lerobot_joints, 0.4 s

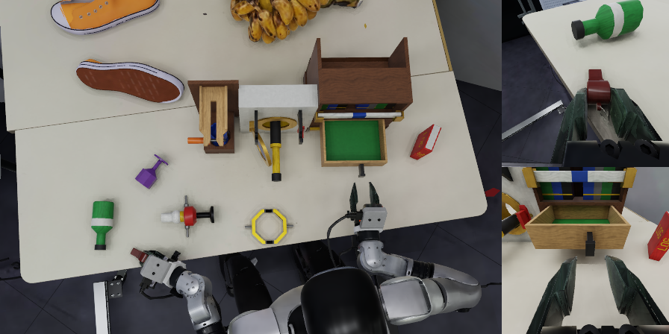R joints 3 -57 50 -42 31 -10 -71, 237 -176 84, 97 -19 -18, -19 -98 1, 33. L joints 22 22 15 -24 -46 16 45, 186 375 9, 55 71 -44, 79 -62 0, 22. Camera 140 118 1106, 19 -4 -98, -21 -98 0
{"right_j1.pos": 2.8, "right_j2.pos": -57.3, "right_j3.pos": 50.4, "right_j4.pos": -41.7, "right_j5.pos": 31.0, "right_j6.pos": -10.0, "right_j7.pos": -70.7, "right_grip.pos": 40, "left_j1.pos": 22.3, "left_j2.pos": 22.1, "left_j3.pos": 15.3, "left_j4.pos": -24.1, "left_j5.pos": -46.1, "left_j6.pos": 16.3, "left_j7.pos": 45.3, "left_grip.pos": 27}

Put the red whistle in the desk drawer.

{"right_j1.pos": 2.8, "right_j2.pos": -57.3, "right_j3.pos": 50.4, "right_j4.pos": -41.7, "right_j5.pos": 31.0, "right_j6.pos": -10.0, "right_j7.pos": -70.7, "right_grip.pos": 42, "left_j1.pos": 22.2, "left_j2.pos": 22.5, "left_j3.pos": 15.6, "left_j4.pos": -24.2, "left_j5.pos": -46.7, "left_j6.pos": 16.5, "left_j7.pos": 45.4, "left_grip.pos": 8}
